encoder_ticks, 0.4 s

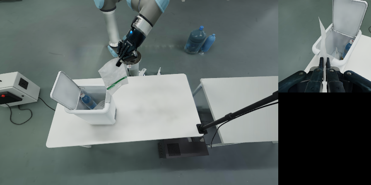R joints 149 -88 -77 -98 40 -269, 538 237 536, 70 -34 -63, -52 -85 -12, 6. Camera 851 481 959, -44 -19 -88, -41 91 1
3740,1051,1169,930,2504,-1014,6

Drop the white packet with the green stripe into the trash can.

3723,1045,1169,949,2505,-1038,0
